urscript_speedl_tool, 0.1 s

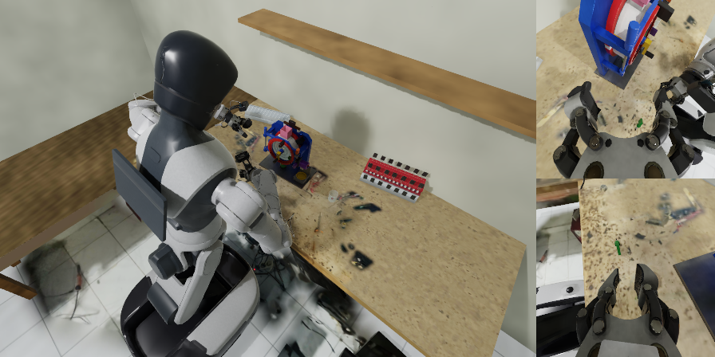R -132 1081 949, -50 50 71, 82 1 57, 27. L -101 933 1094, 82 53 -21, -13 -18 -97, 99. Camera 1164, 0 77 63, 100 0 0

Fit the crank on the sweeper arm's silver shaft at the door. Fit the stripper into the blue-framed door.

speedl(in_tool([-0.018, -0.020, 0.062, 0.31, 0.01, -0.17]), a=5) # right
rq_move(198) # right
speedl(in_tool([0.000, 0.000, 0.000, 0.00, 0.00, 0.00]), a=5) # left
rq_move(44) # left
